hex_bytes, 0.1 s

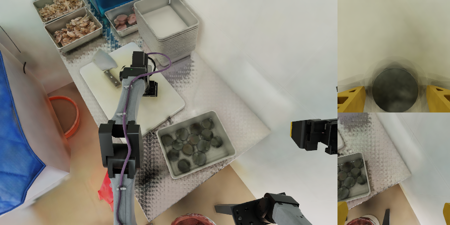R 336 392 163, -1 76 65, 100 -5 7, 93. L -103 715 452, 1 93 37, 100 0 -4, 57. Camera 750, 0 90 44, 100 0 0

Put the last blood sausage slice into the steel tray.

8008008008008008000008008008007F97F47FF918
